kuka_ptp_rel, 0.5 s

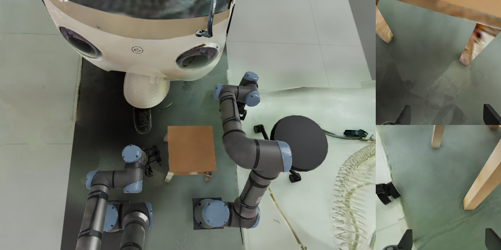R joints -95 -120 -88 -90 99 -166, 511 -390 210, -45 20 -87, 37 93 2, 87. L joints -90 -63 -147 -59 79 72, 254 66 234, 3 -19 -98, -95 -31 4, 88. Camera 7 6 1596, 32 -11 -94, -3 -99 10

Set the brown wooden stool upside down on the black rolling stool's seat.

R: PTP_REL {A1 6.19, A2 -3.26, A3 -3.03, A4 -1.87, A5 5.82, A6 5.44}
L: PTP_REL {A1 -6.79, A2 -10.01, A3 -8.04, A4 23.78, A5 -6.86, A6 -7.87}
